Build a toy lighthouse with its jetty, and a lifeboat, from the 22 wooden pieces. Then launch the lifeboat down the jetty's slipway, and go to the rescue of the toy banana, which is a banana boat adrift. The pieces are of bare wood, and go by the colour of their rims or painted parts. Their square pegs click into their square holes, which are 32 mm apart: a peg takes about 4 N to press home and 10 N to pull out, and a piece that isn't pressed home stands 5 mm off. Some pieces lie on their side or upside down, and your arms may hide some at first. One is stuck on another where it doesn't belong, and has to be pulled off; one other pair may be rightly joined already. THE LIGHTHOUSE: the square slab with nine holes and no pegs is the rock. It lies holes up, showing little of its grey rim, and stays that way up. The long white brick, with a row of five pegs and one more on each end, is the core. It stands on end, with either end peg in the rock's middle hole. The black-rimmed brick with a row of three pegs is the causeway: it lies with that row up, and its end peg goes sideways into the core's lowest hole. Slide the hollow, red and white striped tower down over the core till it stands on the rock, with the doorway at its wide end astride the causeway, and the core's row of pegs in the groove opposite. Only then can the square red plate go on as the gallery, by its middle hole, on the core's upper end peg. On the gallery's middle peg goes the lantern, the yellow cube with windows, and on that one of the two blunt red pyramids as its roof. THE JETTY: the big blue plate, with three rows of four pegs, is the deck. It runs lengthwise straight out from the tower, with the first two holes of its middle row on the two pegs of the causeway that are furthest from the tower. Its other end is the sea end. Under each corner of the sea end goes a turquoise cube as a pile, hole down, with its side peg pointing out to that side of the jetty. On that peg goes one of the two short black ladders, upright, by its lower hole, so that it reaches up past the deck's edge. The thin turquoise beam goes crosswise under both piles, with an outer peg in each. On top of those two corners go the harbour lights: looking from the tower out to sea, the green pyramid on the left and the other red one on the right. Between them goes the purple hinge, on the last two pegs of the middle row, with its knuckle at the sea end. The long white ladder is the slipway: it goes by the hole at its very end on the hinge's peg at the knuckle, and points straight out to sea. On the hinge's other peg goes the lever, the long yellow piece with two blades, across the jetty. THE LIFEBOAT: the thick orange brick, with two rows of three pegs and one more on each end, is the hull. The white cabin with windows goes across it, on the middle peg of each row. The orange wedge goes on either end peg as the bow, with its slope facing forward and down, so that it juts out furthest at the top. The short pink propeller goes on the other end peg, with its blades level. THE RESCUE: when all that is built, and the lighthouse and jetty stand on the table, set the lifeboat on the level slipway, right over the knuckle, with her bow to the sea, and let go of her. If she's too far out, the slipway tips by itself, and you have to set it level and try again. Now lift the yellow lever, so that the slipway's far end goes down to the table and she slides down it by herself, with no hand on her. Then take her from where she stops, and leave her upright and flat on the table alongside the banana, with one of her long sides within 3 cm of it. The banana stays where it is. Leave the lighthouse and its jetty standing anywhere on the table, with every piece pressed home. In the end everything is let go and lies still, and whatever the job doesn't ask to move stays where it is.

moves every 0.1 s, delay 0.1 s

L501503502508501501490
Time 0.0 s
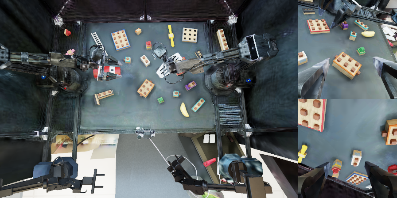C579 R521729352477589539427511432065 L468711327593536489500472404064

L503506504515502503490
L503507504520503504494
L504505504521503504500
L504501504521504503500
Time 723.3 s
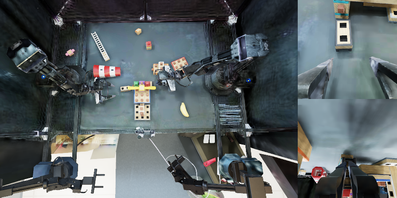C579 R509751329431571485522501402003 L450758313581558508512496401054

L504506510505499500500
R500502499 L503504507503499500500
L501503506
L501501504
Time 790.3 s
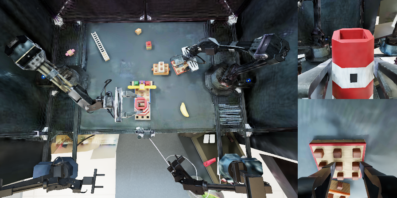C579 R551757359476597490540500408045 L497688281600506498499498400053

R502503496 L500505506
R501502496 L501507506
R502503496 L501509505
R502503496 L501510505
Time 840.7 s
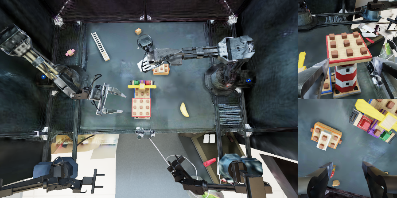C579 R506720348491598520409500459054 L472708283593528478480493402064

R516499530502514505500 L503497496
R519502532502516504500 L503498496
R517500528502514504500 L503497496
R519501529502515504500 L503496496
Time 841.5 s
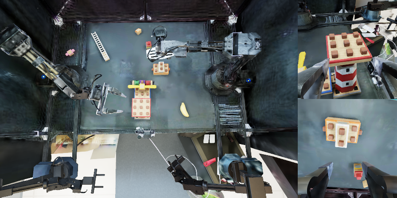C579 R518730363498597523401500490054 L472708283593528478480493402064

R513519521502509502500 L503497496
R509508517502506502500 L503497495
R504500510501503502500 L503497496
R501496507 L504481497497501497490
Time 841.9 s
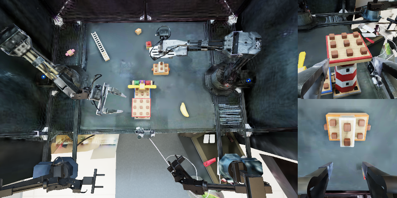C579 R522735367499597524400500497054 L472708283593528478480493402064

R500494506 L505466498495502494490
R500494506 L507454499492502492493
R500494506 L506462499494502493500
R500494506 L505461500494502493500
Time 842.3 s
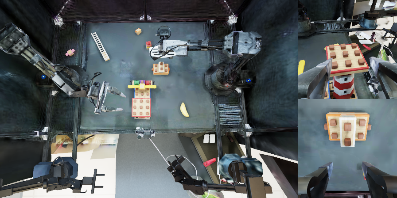C579 R522736367499597524400500497054 L473697284595521475478488403054

R500494506 L504456500494502493500
R500494506 L504450502493502492500
R500493505 L507450501495503492500
R500494506 L510453501497504493500
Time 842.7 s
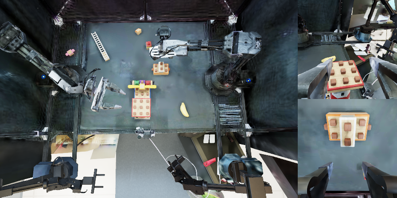C579 R522736367499597524400500497054 L474684284595513472474483405054

R500494506 L510457499497504494500
R500495506 L508465499498504496500
R501495506 L512473498500504498500
R500494505 L514481498502504500500
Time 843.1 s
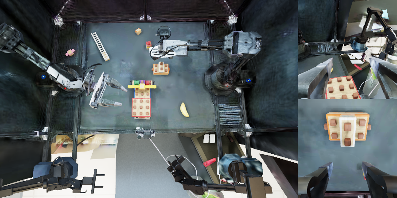C579 R522736367499597524400500497054 L477673284594509468470482407054

R500494505 L516486498502503501500
R500494506 L514490498502503501500
R500494506 L512492496503503501500
R500494506 L512490498502502500500
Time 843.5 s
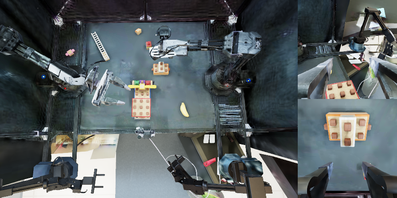C579 R522736367499597524400500497054 L480671285593511465467483407054

R500494506 L512491497502502500500
R500495506 L511490498502502500500
R500494506 L510493498
R500494505 L507493498
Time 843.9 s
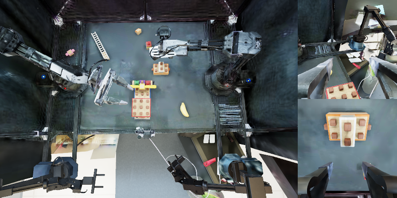C579 R522736367499597524400500497054 L483670285592513463465484407054

R500493506 L505494498
R500495506 L504495497
R500494506 L504493498
R500494506 L504493498
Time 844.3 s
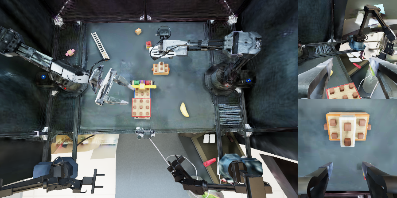C579 R522736367499597524400500497054 L483670285592514463465485407054

R500494506 L504494498
R500494506 L504495498
R500495505 L504494498
R501494507 L503494498
R500494506 L504495498
R499494506 L503495497
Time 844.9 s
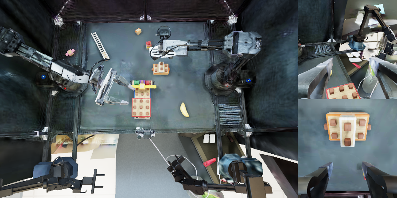C579 R522736367499597524400500497054 L483670285592514463465485407054

R500495506 L504495497
R501495507 L503494497
R500494506 L503494498
R500494506 L503495498
R501495506 L504494499
R499493506 L503494498
R500494506 L503494498
R500494506 L504495498
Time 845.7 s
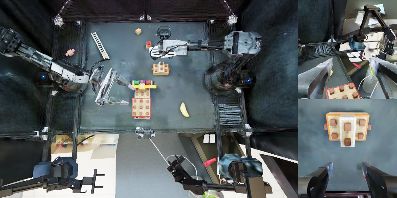C579 R522736367499597524400500497054 L483670285592514463465485407054

R500494506 L503496499
R501495506 L503496497
R500494505 L503493498
R499495504 L504493498
R500494504 L503493498
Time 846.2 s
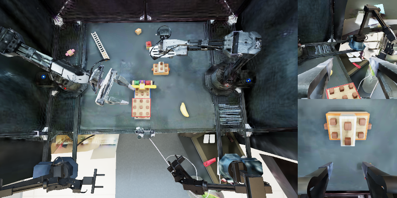C579 R522736367499597524400500497054 L483670285592514463465484408054

R499494505 L503495498
R500494504 L503495498
R500494505 L503495498
R500494504 L503495498
R499493505 L503494498
R500494504 L503494498
R499494504 L503494498
R499493504 L516496505505502504500
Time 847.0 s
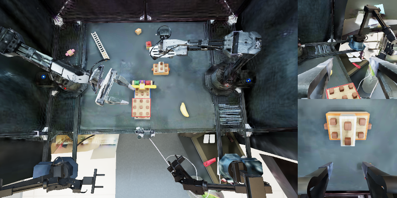C579 R522736367499597524400500497054 L483670285592514463465484408054

R499494504 L530498513509503508500
R499495504 L530500514509502509500
R500494504 L528503520510501510500
R500494504 L527506523513501510500
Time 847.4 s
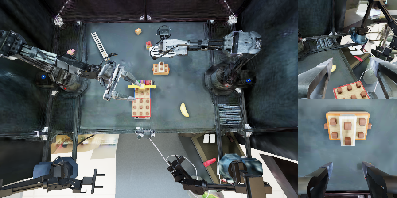C579 R522736367499597524400500497054 L491673290588527462464487408054

R500495505 L526505526510500510500
R500494505 L524506530508499511500
R499495504 L520508531507499512500
R499495504 L518507532507499511500
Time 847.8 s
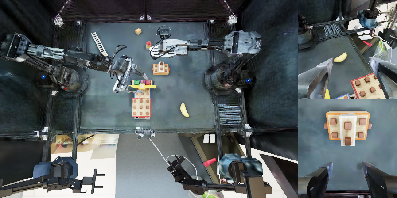C579 R522736368499597524400500498054 L497678301583545466466493406054

R499495503 L515507535506498511500
R499494503 L513507536506497511500
R499494503 L511506536506497511500
R499495503 L508507538505496511500
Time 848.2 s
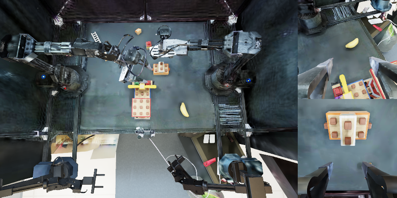C579 R522736368499597524400500498054 L500684314576559473470495405054

R499496503 L506507539504496511500
R499494503 L505505539504495511500
R498494503 L502506539504494511500
R499494502 L500504540504494511500
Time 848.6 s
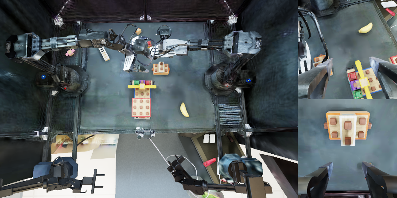C579 R522736368499597524400500498054 L500688328567572481477496403054

R499495503 L498504539503495511500
R499495503 L496504541503494511500
R499495502 L495503541503493510500
R499495503 L494502541503493510500
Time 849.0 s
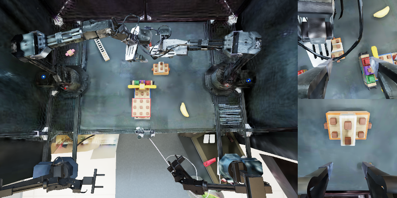C579 R522736368499597524400500498054 L497692343556582489485497401054

R499494503 L492504540502493510500
R499495503 L490504540501492511500
R499494503 L490504539502492510500
R499494503 L492507538502492509500
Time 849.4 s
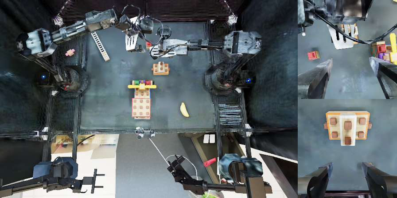C579 R522736368499597524400500498054 L492695357545589495494497400054

R499494503 L493510537501492509500
R499494503 L494511537501492509500
R499495503 L497516535501493508500
R499495503 L501519533501494506500
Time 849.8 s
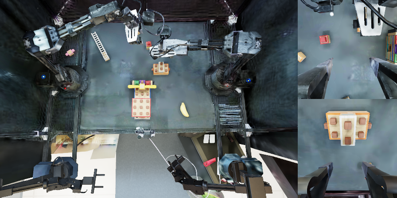C579 R522736368499597524400500498054 L489701369533594500504498400054

R499495502 L503522529501495505500
R499494502 L504524527501496504500
R499494503 L505526525502497503500
R499495503 L506529524501497503500
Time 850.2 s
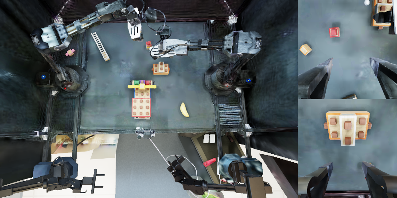C579 R522736368499597524400499498054 L489711378526597502510499400054

R499494503 L504519516
R499494503 L503522515501499503500
R499495503 L503525516501499503500
R499494503 L503532520501498504500
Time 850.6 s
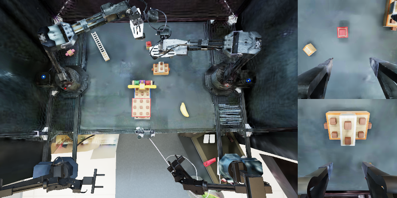C579 R522736368499597524400499498054 L490721384522598503512501401054

R499494502 L504533518500498502500
R499495503 L504535515500499502500
R499495503 L505534513500499502500
R499495502 L503521509
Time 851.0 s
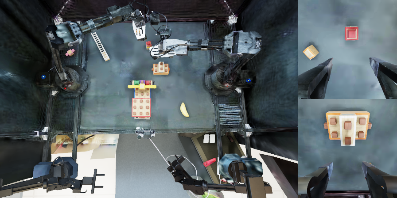C579 R522736368499597524400499498054 L490734390518598504515501401054

R498494503 L505517504
R499495503 L506516500
R499495504 L507516499
R498494503 L506513498
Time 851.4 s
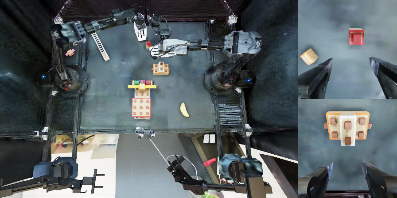C579 R522736368499597524400499498054 L491741391517598504515501401054

R499494503 L507508497
R499495502 L506506496
R499494503 L506504496
R499494503 L507505495500502499500
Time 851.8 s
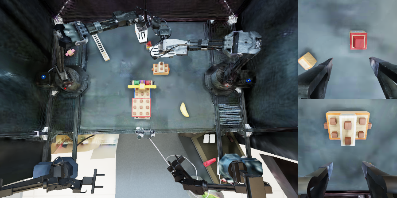C579 R522736368499597524400499498054 L492745391517598504515501401054

R498495502 L507504495
R499494503 L507504495
R499495503 L505501495
R500496503 L505498495
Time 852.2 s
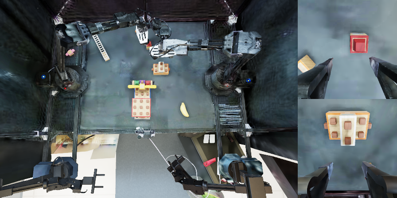C579 R522736368499597524400499498054 L493747391517598504515501401054

R499495503 L504498495
R499495503 L504495496
R499494503 L505495495
R499495503 L505495494
R499495503 L504497495
R499495503 L504496495
R499494503 L504496496
R499494503 L504496494
R499494503 L504495496
R499494503 L504496495
R499495503 L504495496
R499495503 L504495495
R499494503 L504495496
R499494502 L504495496
R499494503 L505495495
R498500490 L507501491499503498500
R496508476502500502500 L510507487498504497500
R494512464502498503500 L511510486498504497500
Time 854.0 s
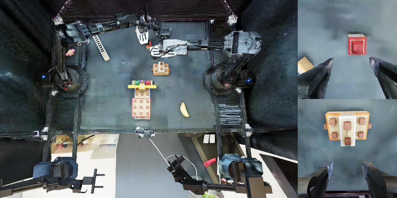C579 R522737365499597524400499500054 L494749390518598503513500401054

R496509471501497502500 L509507488499503498500
R498514481 L507508492
R499518491 L506508496
R499520490 L504510497
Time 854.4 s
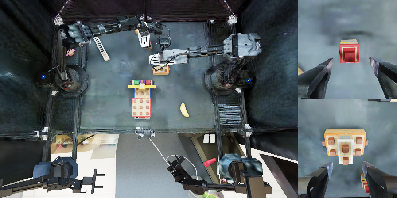C579 R521742357496597525400497499054 L496752388520598501512499401054

R499514491 L505504497
R499511496 L506503497
R499511502 L507504497
R501511503 L507503498
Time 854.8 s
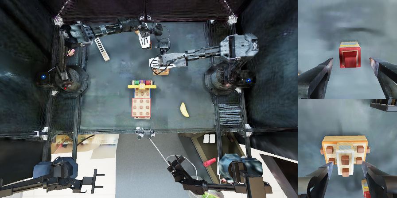C579 R521747355496597525400497498054 L497755388519598501512499401054

R500509504 L508502498
R501507505 L508499499
R501503504 L508500499
R500501503 L509499499501501497500
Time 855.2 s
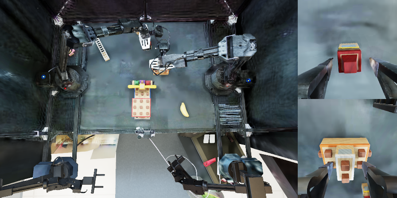C579 R521750356496597525400497497054 L497758387518598501512498401054

R500500502 L509500499501501497500
R500500502 L509500499
R500499502 L506499498
R500499503 L506496498
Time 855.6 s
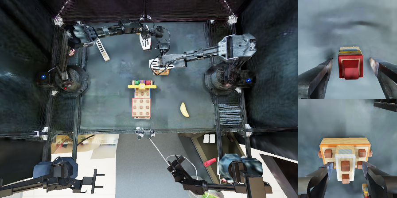C579 R521750356496597525400497497054 L498760388519598501512499401054

R500499502501501500465 L505495498500501499466
R500499502501501500465 L505494498500501498466
R500499502501500500478 L504495498500501499479
R500499502501500500489 L506493499500501498490
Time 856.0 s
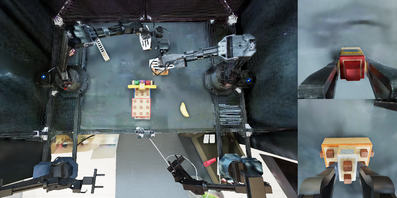C579 R521750356496597525400497498031 L498760388519598501511499401030

R499498502501500500489 L504494499500500498490
R500499502501500500489 L505493499501500498490
R500499502 L505493499
R499499502 L505493500
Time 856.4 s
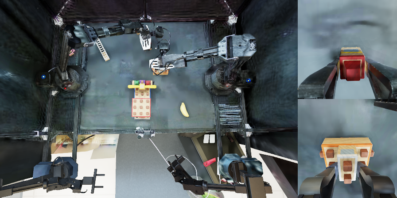C579 R521750356496597525400497498031 L498760388520598501511499401030

R500499502 L504493499
R500499502 L504493499
R499499502 L505494498
R499499502 L504494498
R500499502 L505494498
R499499502 L504494498
L505493499
L504493499
L504494499
R499499502 L504493499
R500499502 L504494498
L505493498
R499499502 L504494498
L504494499
L504493499
R498499501 L505494498
R499499502 L504493499
L505493498
L505493499
L504494498
L504494498
L504494499
L504494498
L504494498
R499499500 L504494499
L505494497
L505493499
L504494498
L504494499
L504494498
L504494498
L504478498
L504464499
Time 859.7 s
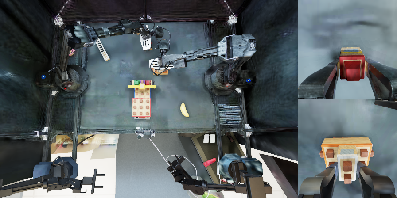C579 R521750356497597526400497497031 L498760387519598501511498401030

L500448487
L494439474501501497490
L490436463502502496490
L484443456501502498490
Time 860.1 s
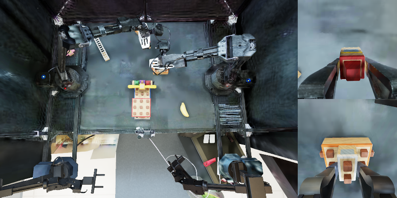C579 R521750357497597526400497498031 L495746381518598501511498401030

L479450454
L476451454501502499490
R500500498 L477453453501503498490
L479456450501503499490
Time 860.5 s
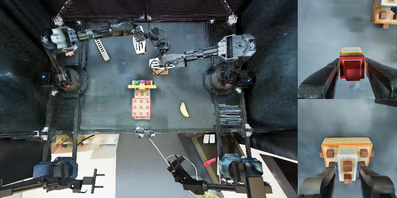C579 R521750357497597526400497498031 L488732366517598501510499400030

R499499498 L485458447501503499490
L490458445501503498490
L494463449500503498490
L496468456500503498490
